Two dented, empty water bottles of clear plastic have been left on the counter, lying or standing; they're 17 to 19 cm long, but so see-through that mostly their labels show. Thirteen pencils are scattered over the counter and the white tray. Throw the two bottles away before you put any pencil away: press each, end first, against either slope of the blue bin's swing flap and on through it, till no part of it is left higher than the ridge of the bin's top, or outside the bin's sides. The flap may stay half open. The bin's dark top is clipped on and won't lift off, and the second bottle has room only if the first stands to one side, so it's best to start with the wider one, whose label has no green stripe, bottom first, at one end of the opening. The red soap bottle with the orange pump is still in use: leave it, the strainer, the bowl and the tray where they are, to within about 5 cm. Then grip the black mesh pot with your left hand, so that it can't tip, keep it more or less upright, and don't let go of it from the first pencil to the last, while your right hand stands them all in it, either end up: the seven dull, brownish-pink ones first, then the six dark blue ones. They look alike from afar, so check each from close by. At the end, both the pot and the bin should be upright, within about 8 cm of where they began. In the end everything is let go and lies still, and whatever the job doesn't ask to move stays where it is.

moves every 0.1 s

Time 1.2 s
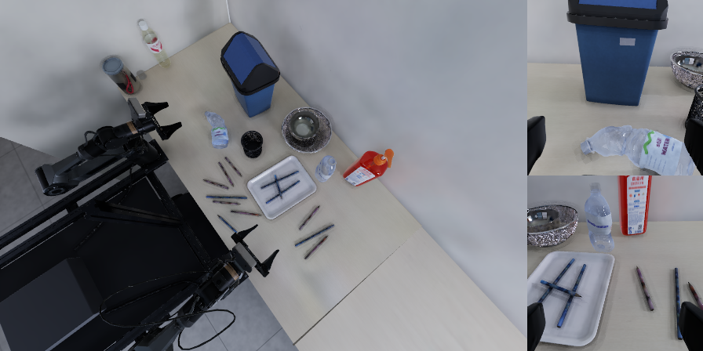C576 R504685243571530563565504424101 L416678357581522555557497418100

L505500498499502501460
L510500497499505503460
L522500493498510505462
L533497489497514505482
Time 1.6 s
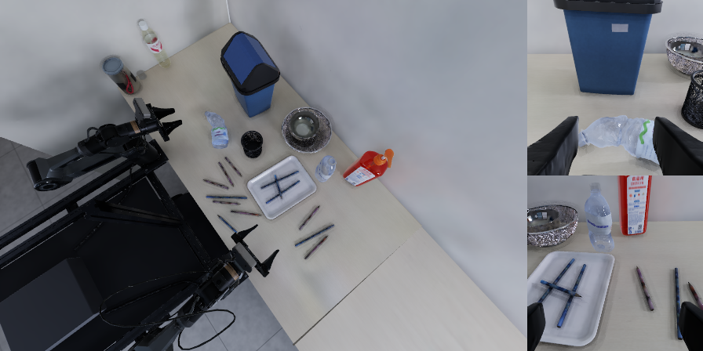C576 R504685243571530563565504424101 L420681355582530549551499414051

L541492486498516504494
L544489486498517504500
L531489490499511501500
L532490490500510500500
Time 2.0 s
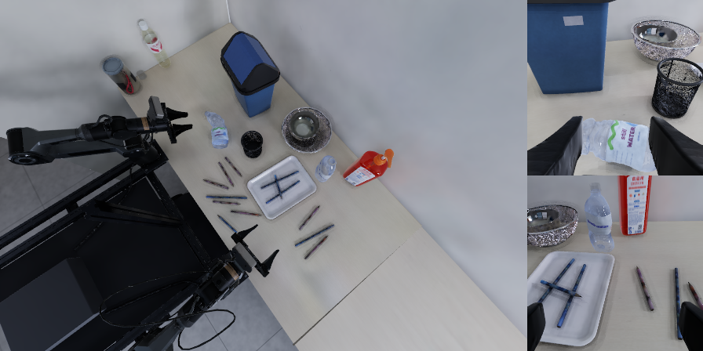C576 R504685243571530563565504424101 L431681351586538533536500407048

L536492489499510501500
L544492487500512501500
L546490486500511500500
L547491486501511499500
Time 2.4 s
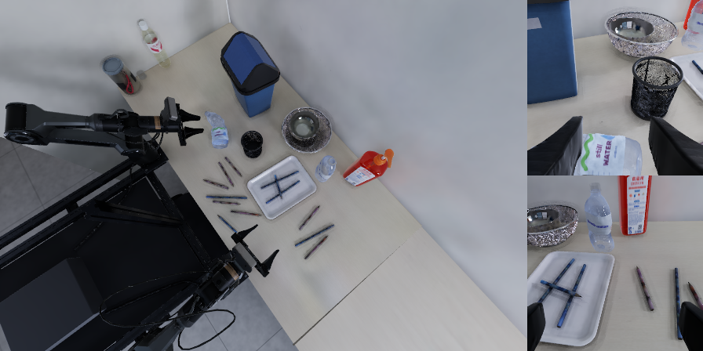C576 R504685243571530563565504424101 L444682347588542522524500403048

L547491485501510498500
L547492485501509497500
L547492485502509497500
L547492485502508496500
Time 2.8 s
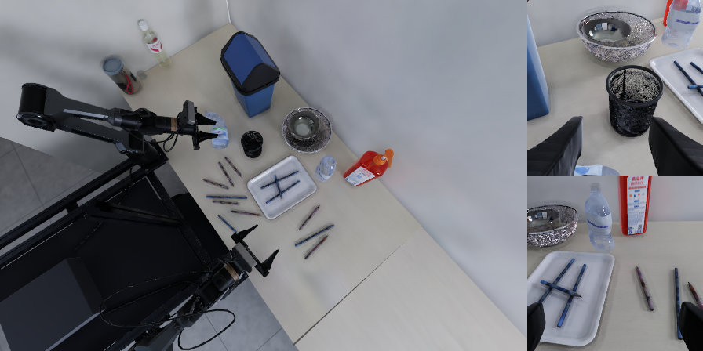C576 R504685243571530563565504424101 L458683342589545513514501401048

L547493485502508495500
L547492485502507494500
L546492485502506493500
L546492484502506493500
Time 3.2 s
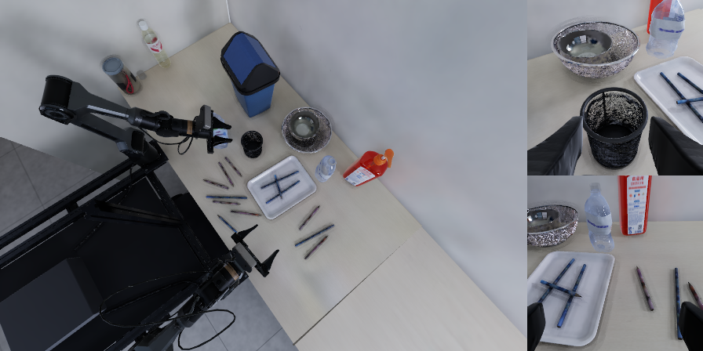C576 R504685243571530563565504424101 L472683337591542506506503400048

L546492485502506493500
L546492485501505492500
L546492485501505492500
L546492484502505491500
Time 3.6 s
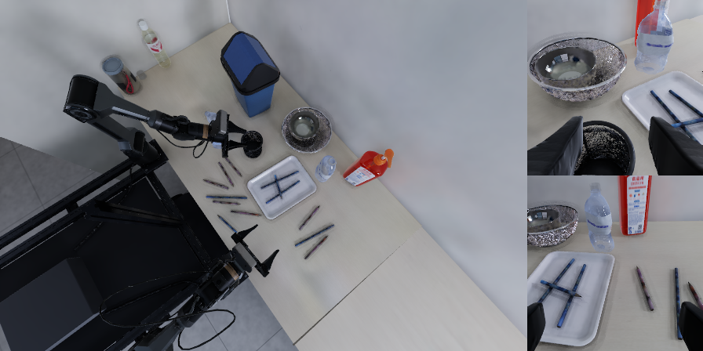C576 R504685243571530563565504424101 L486684333593537502501503400048

L546492484502505491500
L546492484502504490500
L546492484501504490500
L546492484502504490500
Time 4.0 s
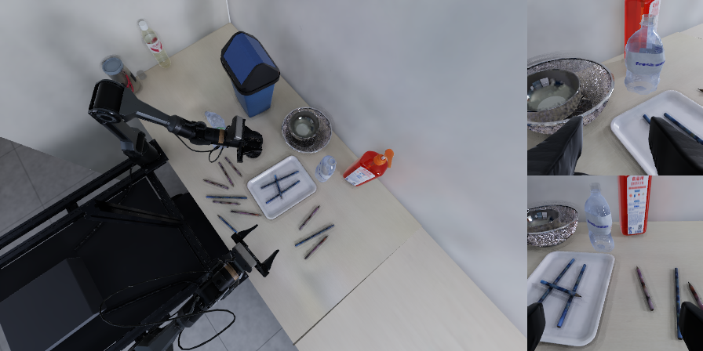C576 R504685243571530563565504424101 L501684328595531498496505400048

L545492484501504491500
L545492484501503491500
L544492484501503491500
L544492483502503490500
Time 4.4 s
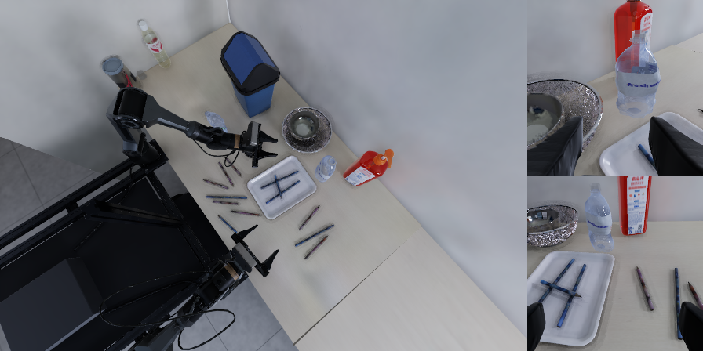C576 R504685243571530563565505424101 L515685324597524495493507400048

L544492484502503490500
L544491485501503491500
L544491485501502491500
L543492485501502492500
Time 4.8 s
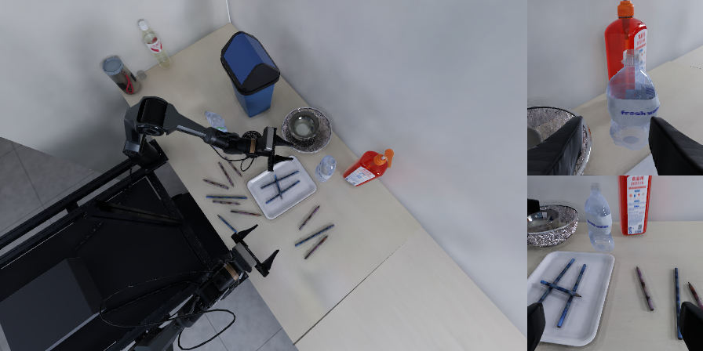C576 R504685243571530563565505424101 L530684319599516493491509401048

L542495485501502494500
L528496489500502496500
L525497491500501497500
L524497491500501497500
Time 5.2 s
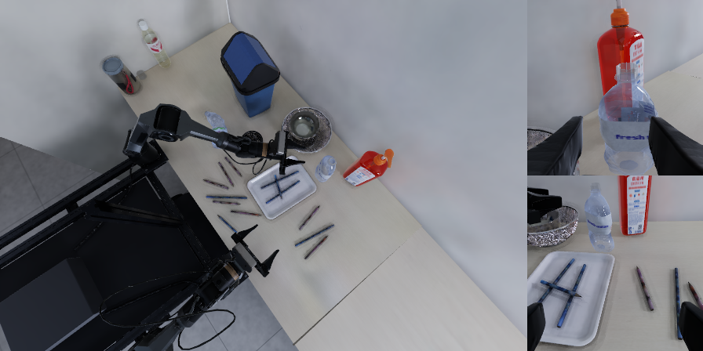C576 R504685243571530563565505424101 L540685317599511491490511401048

L522496491
L519496491501501498500
L517496492
L515496493
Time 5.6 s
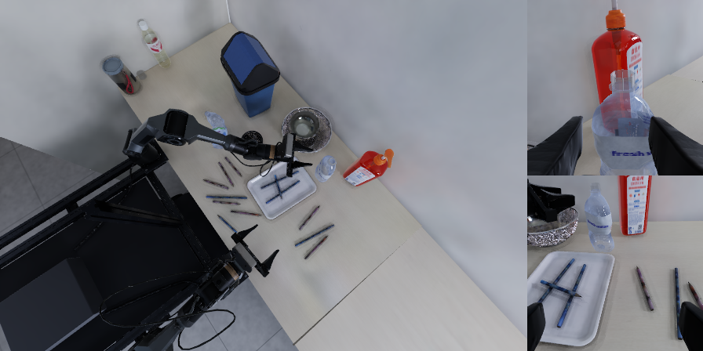C576 R504685243571530563565505424101 L546685315599510491489512401048

L511496494
L510496495500501498500
L510495496
L510495496
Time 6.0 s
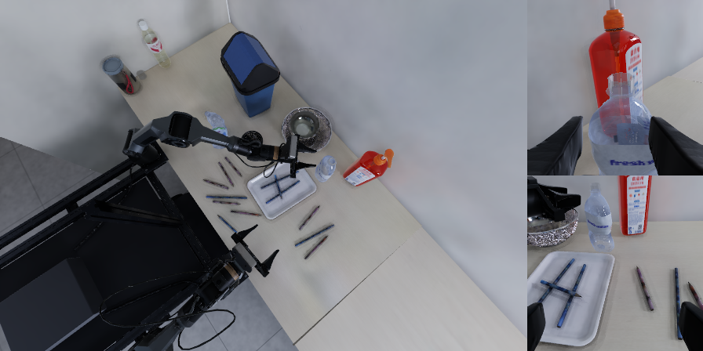C576 R504685243571530563565505424101 L549686314599510490489512401048

L508495496
L507495496
L506495496
L504495497
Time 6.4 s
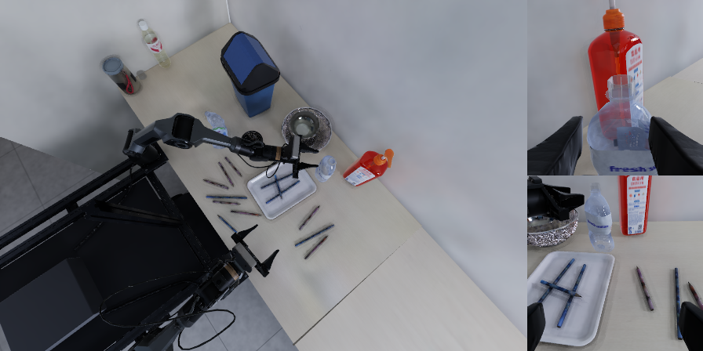C576 R504685243571530563565505424101 L551686314599510490489512401048

L503495497
L502495497
L501494497
L501494497
L501494497
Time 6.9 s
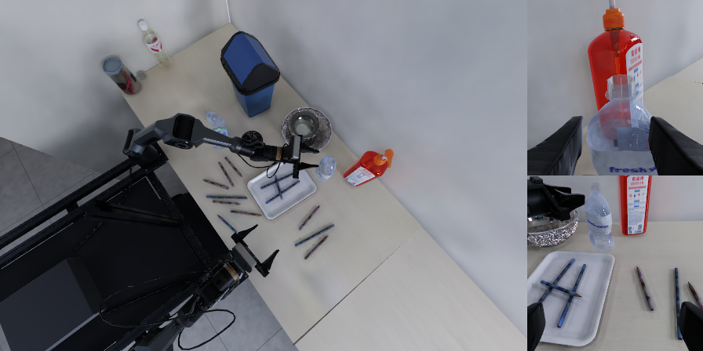C576 R504685243571530563565505424101 L552686314599509490489512401048

L501495497
L501496497
L500498498
hold
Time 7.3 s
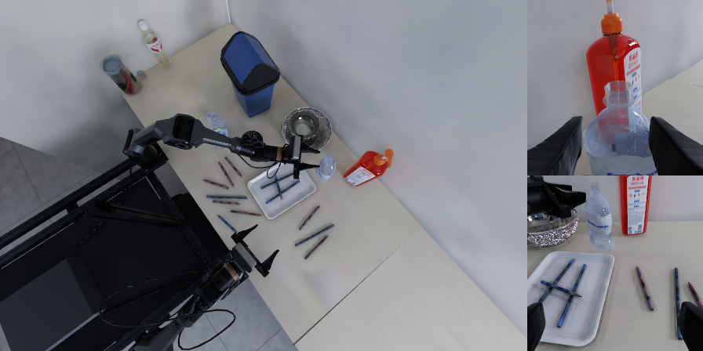C576 R504685243571530563565505424101 L552685313599509490489512401048

hold
hold
L504499500
L508498499500500499500
L516496497
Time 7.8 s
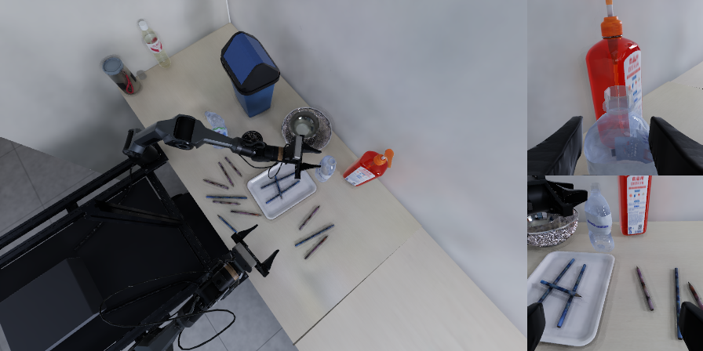C576 R504685243571530563565505424101 L554684313599508490489512401048

L523496495500500498500
L526498495
L525500496
L521502498
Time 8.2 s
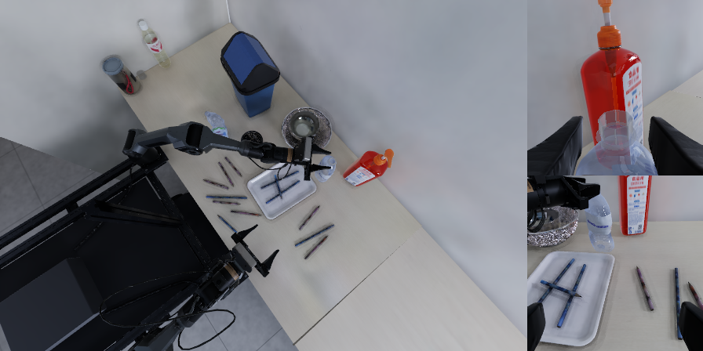C576 R504685243571530563565505424101 L562682311599505490489513401048

L517503499
L511503500
L507503500
L503502501
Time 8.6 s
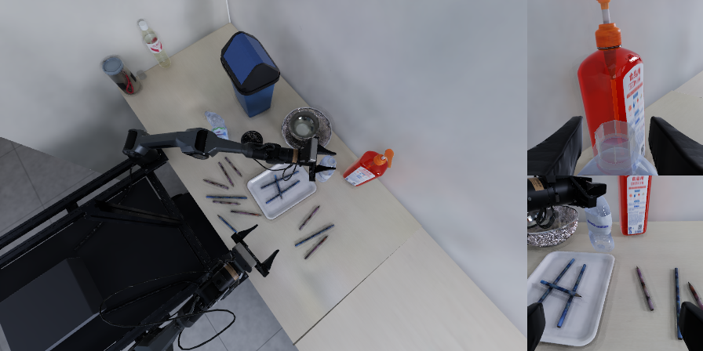C576 R504685243571530563565505424101 L566683310599506490489513401048

L501502501
hold
hold
L500501501500500500460
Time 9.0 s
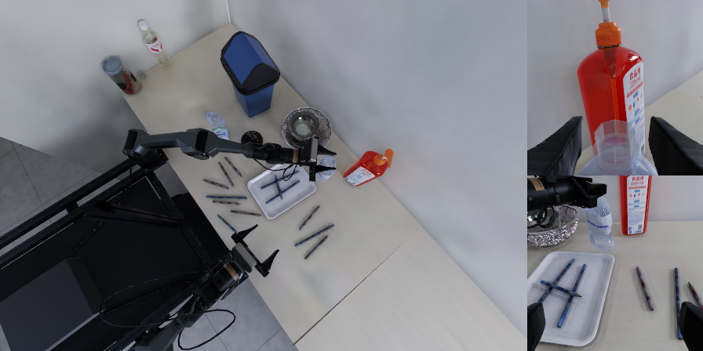C576 R504685243571530563565505424101 L566683310599507490489513401041

L500500501500500500460
L500501501500500500466
L500501501500500500473
L500501501500500500473
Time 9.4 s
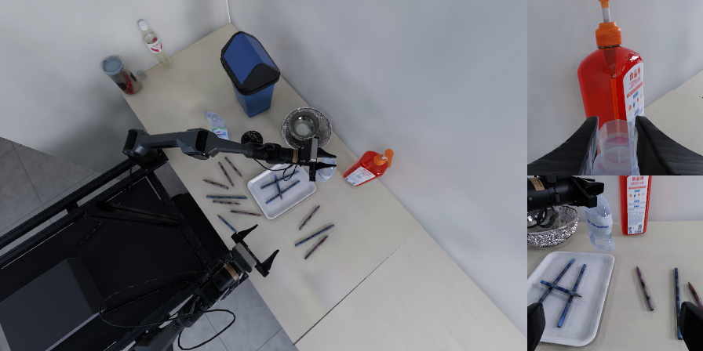C576 R504685243571530563565505424101 L566683310599507490489512401027

L500501501500500500473
L499495501
L498490501
L494479502500500499490
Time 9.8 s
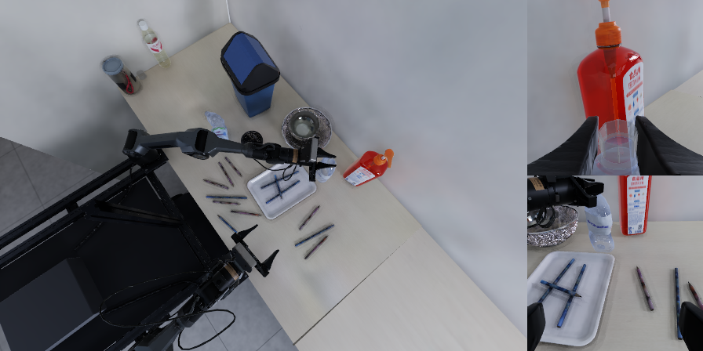C576 R504685243571530563565505424101 L566683310599507490489512401027

L491468503
L486458504
L482451505499500497490
L479451507499500497490
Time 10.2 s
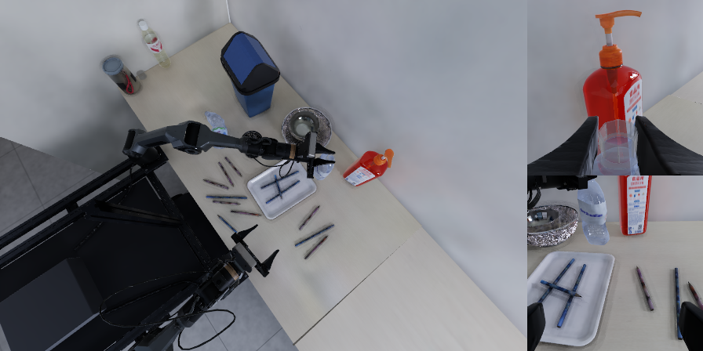C576 R504685243571530563565505424101 L561672311599508489488512401027

L477454508499501497490
L475458509499501497490
L473460510499500497490
L472461512499500497490
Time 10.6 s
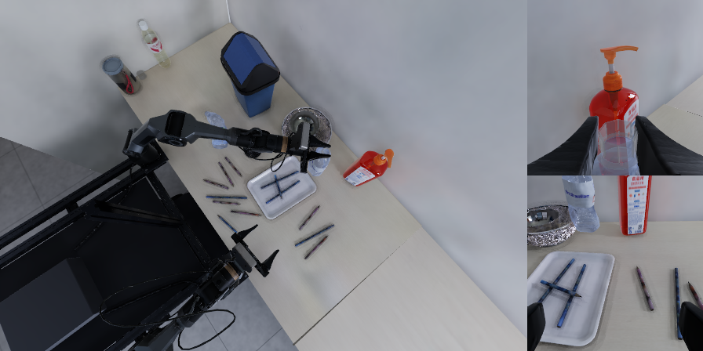C576 R504685243571530563565505424101 L553660312599507488487511401027

L471462513499500497490
L470463514499500496490
L469464514500499496490
L468466515499499495490
